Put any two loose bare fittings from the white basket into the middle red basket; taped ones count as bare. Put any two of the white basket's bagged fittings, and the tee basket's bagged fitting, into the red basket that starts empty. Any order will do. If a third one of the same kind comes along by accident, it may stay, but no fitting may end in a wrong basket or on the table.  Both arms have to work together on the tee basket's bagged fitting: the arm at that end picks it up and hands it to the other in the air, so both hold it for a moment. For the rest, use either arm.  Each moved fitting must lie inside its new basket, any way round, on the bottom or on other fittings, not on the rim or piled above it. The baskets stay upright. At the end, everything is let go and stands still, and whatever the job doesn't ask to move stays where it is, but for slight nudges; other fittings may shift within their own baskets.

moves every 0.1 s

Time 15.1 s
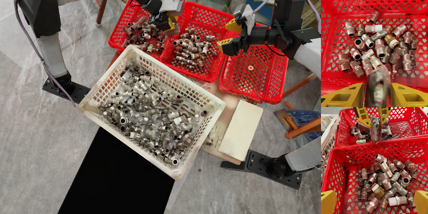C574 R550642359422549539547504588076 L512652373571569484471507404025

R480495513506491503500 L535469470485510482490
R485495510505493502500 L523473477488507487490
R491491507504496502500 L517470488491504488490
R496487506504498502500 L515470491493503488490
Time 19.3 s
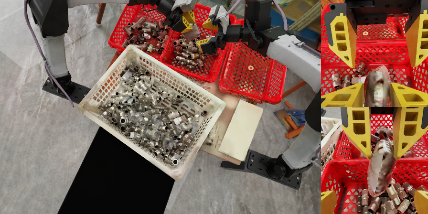C574 R532648364417545534538500593076 L525642365583545466463498407024

R492505505499503500500
R492503505500503500500
R491505505
R490506505
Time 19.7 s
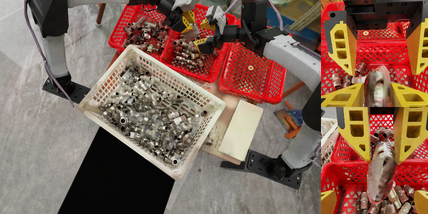C574 R530649365417545534538500592076 L525643365583545466463498407024

R490506505
R492504505
R495503504
R497501503
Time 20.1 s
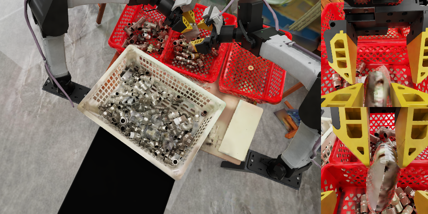C574 R528650365417545534538500592076 L525643365583545466463498407024

R498501503500503500460
R498501502500502500460
R498501502499502499460
R498502500499502499464
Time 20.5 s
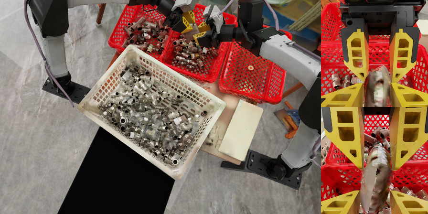C574 R529650366418545536540499592027 L526643365582545466463498407024

R497502498499500500473
R497502498499500500474
R497502498499500500474
R498502498
R498502498
R498502498
R498502498
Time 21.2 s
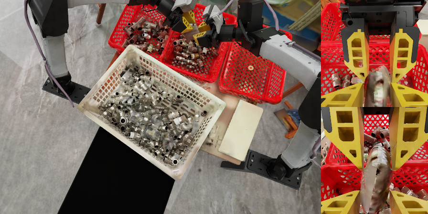C574 R529650366419545536540500591027 L525643365582545466463498407024

R498502498
R498502498
R498501498
R498501498
R498501498 L500501500500500500536
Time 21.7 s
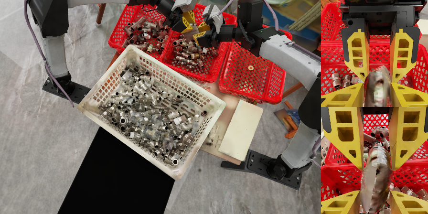C574 R529650367419546536541500591027 L525643365583545466463498407028

R499501498 L500501500500500500536
R499501498 L500501500500500500528
R507499503
R510498505
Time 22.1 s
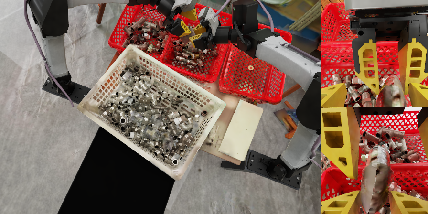C574 R525651365418546534539501592027 L526643365583545466463498407060

R509498504
R507498503
R504498501
R501498499 L487496504
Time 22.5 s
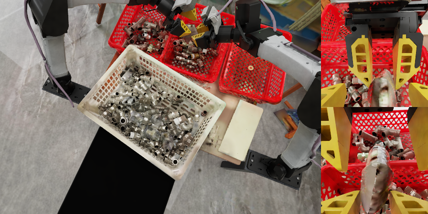C574 R528651366419546536541501591027 L525643365583545466463498407060

R500498498 L475490509500500501500
R513500498498502496490 L465491514502501507500
R528501499495505492490 L460490520506501510500
R540500500494508489490 L464493524512503511500
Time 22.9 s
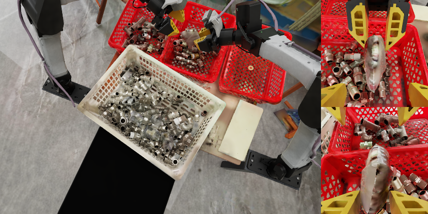C574 R532657364422554532542507591027 L513645367574557464465487407060

R544491505498509488490 L469493526516504512500
R544482506500509488490 L470496529519504514500
R543477506502509488490 L469504532519504516500
R543474509503509487490 L468514534518504519500
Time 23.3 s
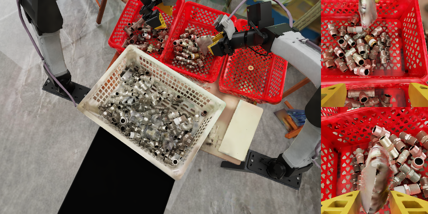C574 R548663361433568529551513585027 L502643372561573470464492407060

R543473510504509487490 L466521534516504521500
R544474511504508487490 L465524534515503523500
R544476510503508486490 L464523534515503523500
R545478510502508486490 L464521535515503524500
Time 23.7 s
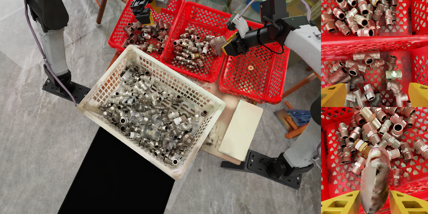C574 R562663360445578528559513580027 L490647379541589478463495407060

R545479510502508485490 L462521534514503525500
R551487510500510483490 L461522534513502525500
R559495511499512480490 L459522534513502526500
R560503511498512480490 L458521533512502526500
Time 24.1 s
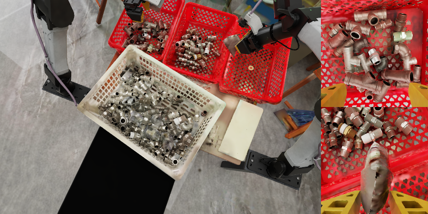C574 R576661360458587527567509574027 L480652387518598489462497408060

R551508508496510481490 L457521533512502527500
R544515507495509482490 L457520532512502527500
R543520506494509482490 L457519532512501527500
R543523506493509482490 L468513524509501520500
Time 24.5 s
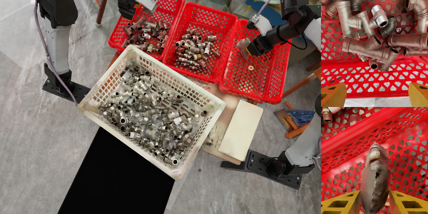C574 R590667360475594522574504567027 L469656394495600501462499408060

R543523506493509482490 L479509516505501513500
R542523506494509482490 L487507509501501508500
R539522504494509483490 L490507506499500506500
R530514504496507486490 L492507505499500505500
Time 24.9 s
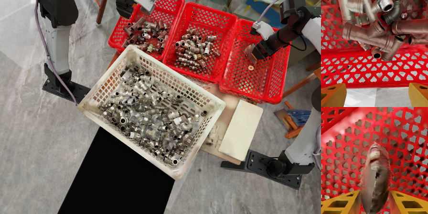C574 R602676359489598515579499562027 L467656396489599504461500408060

R525512505497507488490 L493507505499500504500
R522511506498506490490 L495506505499500503500
R520512505498506491490 L497502503
R518510504498506492490 L500500502
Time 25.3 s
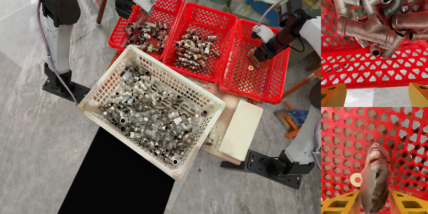C574 R607681358497599511581496559026 L465658397486599503461497408060

R514509505499505493490 L501498501
R510507506500504494490
R509507506501503495490
R508508505501503495490
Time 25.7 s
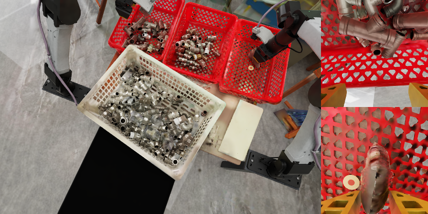C574 R608683360499599511581495558026 L465658397486599504461498408060

R508510503500503496490
R508513499498503496490
R508513497497503496490
R507511497497503496519
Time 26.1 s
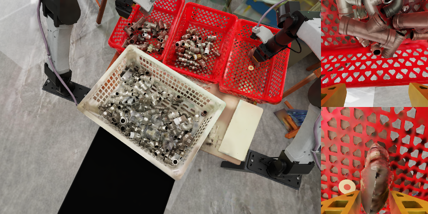C574 R608684361499599513582494557027 L465658397486599504461498408060

R507510497497503496519
R507510497497503496516
R507509497497503496500
R507509497497503496500
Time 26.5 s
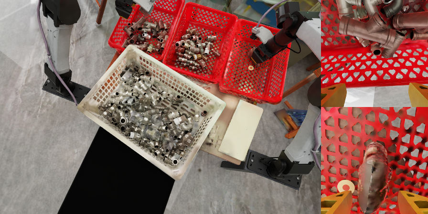C574 R609685361500599512582493557044 L465658397486599504461498408060

R506507497498502497500
R504504498
R502501499
hold
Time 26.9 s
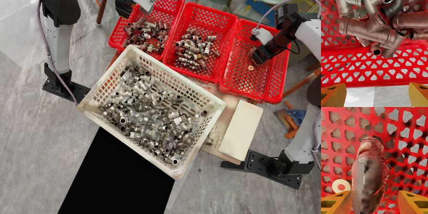C574 R610686360503599510583492556044 L465658397486599504461498408060

hold
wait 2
R499485499 L498512501501500502500
R499470498 L496523502502500504500
R499465502 L494526500501500505500
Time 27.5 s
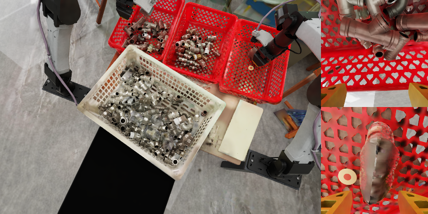C574 R610685357503600505583495556044 L465661398485599505461498408060

R499454510506500500500 L491528499501500506500
R499446509506500500500 L491529500501500506500
R499450509507500500500 L491525499501500505500
R499464511508500500500 L490523500500500504500
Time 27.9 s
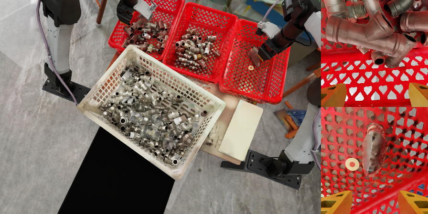C574 R611675358503600506583494556044 L464668399482598506461498408060

R499476507506500500500 L488521501500499503500
R499479505505499500500 L485516501
R499480506505499500500 L480511502
R499481506506499500500 L479506503
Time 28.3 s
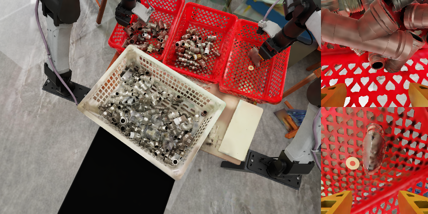C574 R611674358503600506583495556044 L460673400480598505462497407060

R499482506506499500500 L480502503
R499484504505499500500 L484498502
R499484504505499500500 L484495502
R499485504504499500500 L483495503502502503500
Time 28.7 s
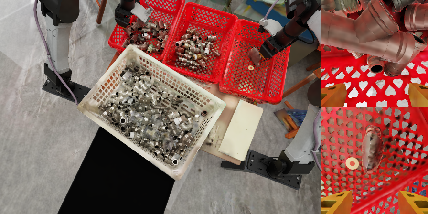C574 R611671359503600508583493555044 L460674399482598504462496407060

R500490503503500500500 L483495503502502503500
R500497501 L489490500502501503500
R500502498 L495484498502501503500
R500503498 L499475497502501500500
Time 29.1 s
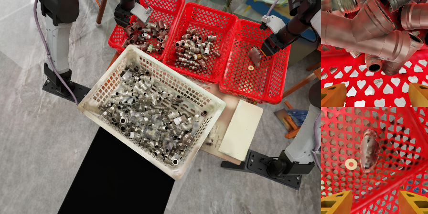C574 R611669360503599511583492555044 L460673399481598502462495408060

R500503498 L503469497502501497500
R500503498 L506469498503501495500
R500503498 L507469498502500493500
R500503498 L507469497502500492500
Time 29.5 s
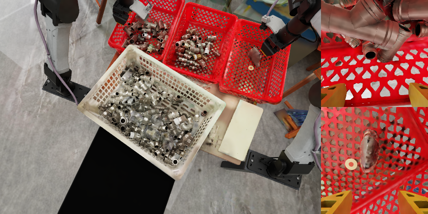C574 R611669360503599511583492555044 L459668398481598501462494408060

R500503498 L508471497502500491500
R500502499 L508473496502501491500
R500503498 L507475496501501491500
R500502499 L506476495501501492500
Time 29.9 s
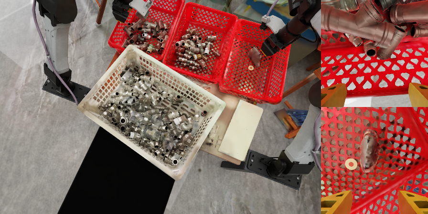C574 R611669359503599511583492555044 L461664398484599500462494408060

R500502499 L506476495501501492500
L506476496501500492500
L505478497502500493500
L504481498502500493500
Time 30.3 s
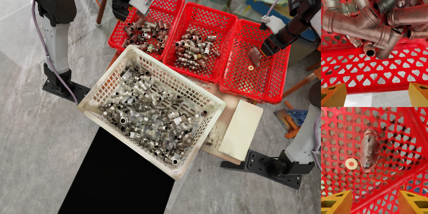C574 R611669359503599511583492555044 L461662397487599499461494408060

L503483498502500494500
L503483498502500495500
L503484498502500495500
L503484499503500495500
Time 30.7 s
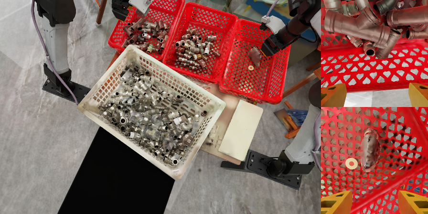C574 R611669359503599511583492555044 L462660397489599500461495408060

L503487499502500496500
L502492499501500497500
L501498500
hold
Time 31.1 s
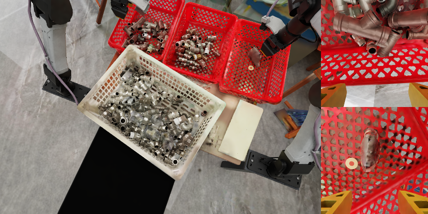C574 R611669359503599510583492555044 L462657396492600501461498408060

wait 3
L499514502502500505500
L499526505504500509500
L497537506504500513500
L494544504503500515500
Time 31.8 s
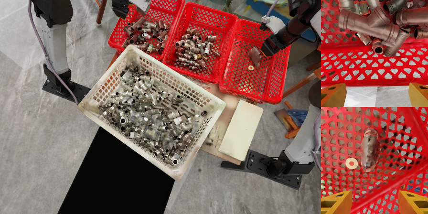C574 R611669359503599510583492555044 L462660399490599506461501408060

L495540500501500514500
L492537499499499511500
L491533501500499508500
L491529500499499507500
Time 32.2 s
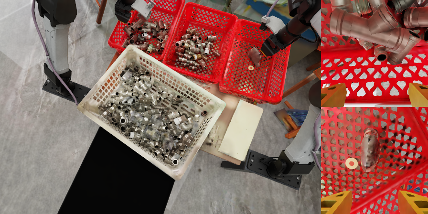C574 R611669359503599510583492555044 L462667400485599507461501408060

L486524499498499507500
L484520500498500507500
L483519500498500506500
L485516501499500506500
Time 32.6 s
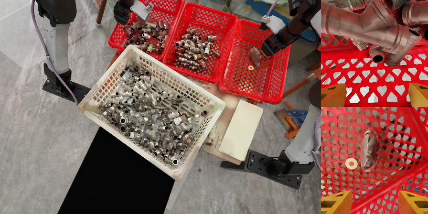C574 R611669359503599511583492555044 L460670400483598506462499408060

L486513501499500505500
L487510501500501505500
L484510502500501505500
L481509502500500505500
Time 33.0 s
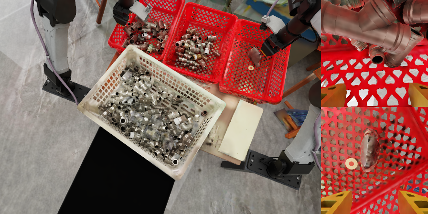C574 R611669359503599511583492555044 L460671400484599506461499408060

L480508503500500505500
L481508503500500506500
L481508503500501507500
L481508503500501508500
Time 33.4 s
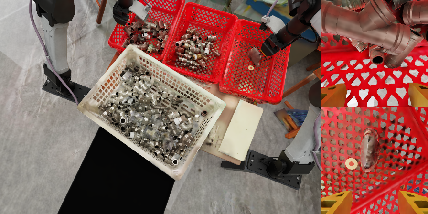C574 R611669359503599511583492555044 L460671400486599505461499408060

L481508503501500508500
L481508503501500508500
L481508503501500508500
L481508503501500508500
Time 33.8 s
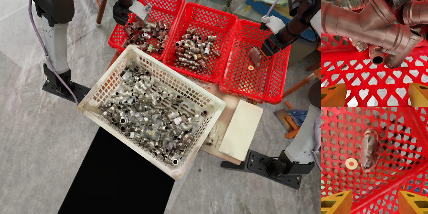C574 R611669359503599510583492555044 L460671400486599505461500408060

L481508503501500508500
L477508505501500508500
L474509506500500508500
L471509507500500508500
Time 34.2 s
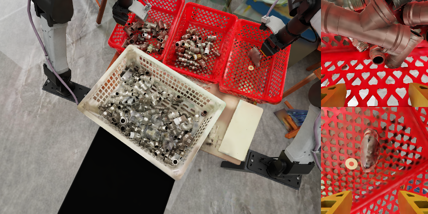C574 R611669359503599510583492555044 L459671400488599505462500408060

L471510507501500509500
L470510507501501510500
L469511507501501511500
L467511507501501511500
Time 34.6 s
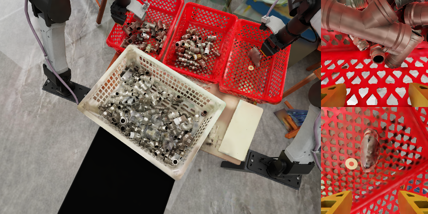C574 R611669359503599510583492555044 L458670401490599505462501408060

L466512508501501511500
L468512507501501512500
L471512506501501512500
L473512505501501512500
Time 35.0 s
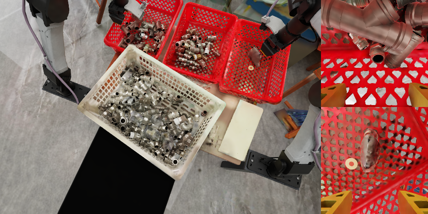C574 R611669359503599510583492555044 L456671401490599505462501408060

L474511505501501512500
L474511505501500512500
L474511505501500512500
L474511505501500512500
L474511505501500512500
L484507502501500512500
L494502498501500512500
L502496494501500511500
L512491494501500508500
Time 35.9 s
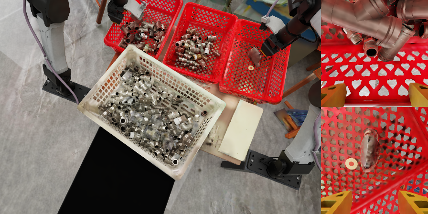C574 R611669359503599510583492555044 L455668400485599504461498408060

L516479489500500500500
L521468482497500493500
L521463474496499489500
L525456470497499485500
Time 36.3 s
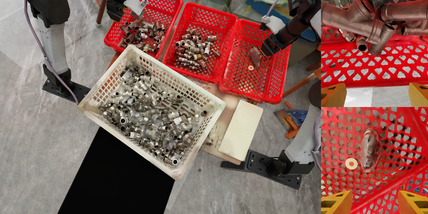C574 R611669359503599510583492555044 L456659395486599501461495408060

L526460464498499485500
L526469460497499487500
L523482455497499491500
L519492451496499494500
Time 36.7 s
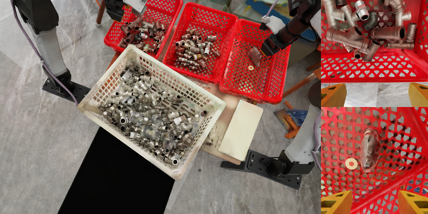C574 R611669359503599510583492555044 L462649384497600501459500409060

L516499449495498496500
L514500450495497497500
L514501451496497497500
L515500452497497497500
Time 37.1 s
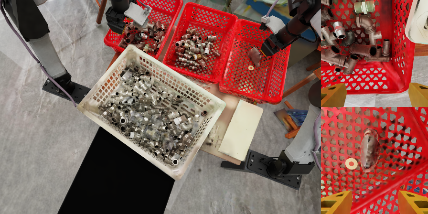C574 R611669359503599510583492555044 L464648369499600499458498409060

L515500452498497497500
L515500452498496497500
L513501452497496497500
L513501452497496497500
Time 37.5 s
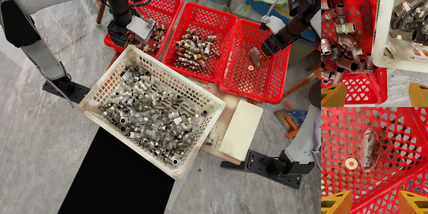C574 R611669359503599510583492555044 L467647356501600499458499409060

L512502452497496498500
L512503452497496498500
L512505452497496498500
L511506452497495498500
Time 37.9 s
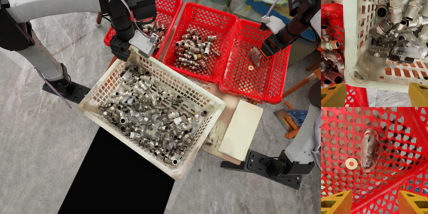C574 R611669359503599510583492555044 L471647342503600498457500410060

L510508452497495499500
L510509452497495500500
L510510453497495500500
L509512453497495500500
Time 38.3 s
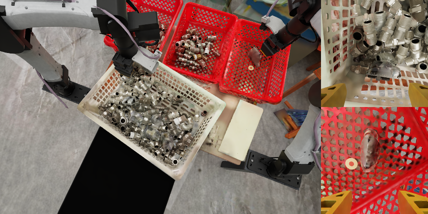C574 R611669359503599510583492555044 L474649328505600498458500409060

L508515454498495501500
L508516454498496501500
L508518455498496502500
L508521456498496503500
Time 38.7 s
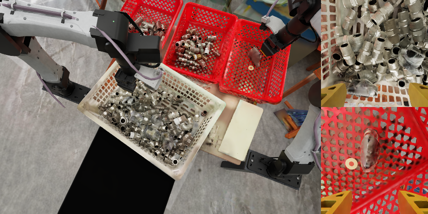C574 R611669359503599510583492555044 L477651314508600496458500409060

L507524456499495505500
L507524455499496505500
L505519468500496504500
L507515472500496502500
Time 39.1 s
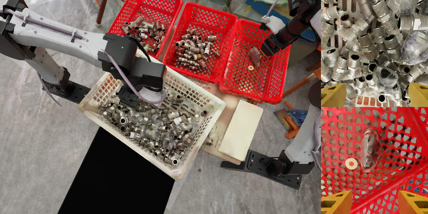C574 R611669359503599510583492555044 L478656303505600496459498409060

L508512473500496501500
L509513470
L508510476
L509508479
